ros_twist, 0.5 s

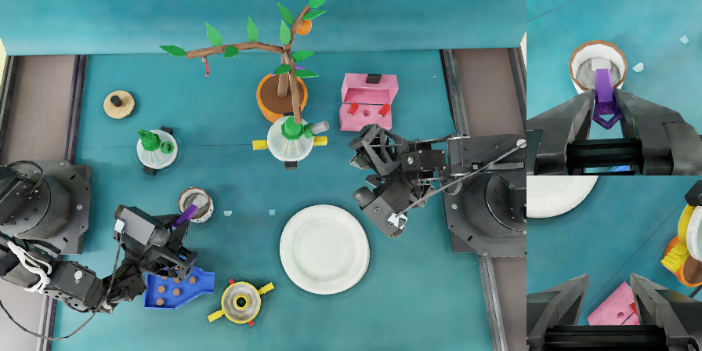R 46 -170 145, 17 37 -91, 61 69 39, 39. L -34 166 82, 65 -42 -63, -50 -86 6, 18. Camera -138 11 796, 26 0 -97, -1 -100 0

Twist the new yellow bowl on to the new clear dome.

right_twist: {linear: {x: -0.131, y: 0.170, z: -0.076}, angular: {x: 0.55, y: 0.52, z: -0.19}}
right_gripper: {position: 0.039}
left_twist: {linear: {x: -0.002, y: -0.002, z: 0.003}, angular: {x: -0.01, y: 0.00, z: -0.01}}
left_gripper: {position: 0.000}
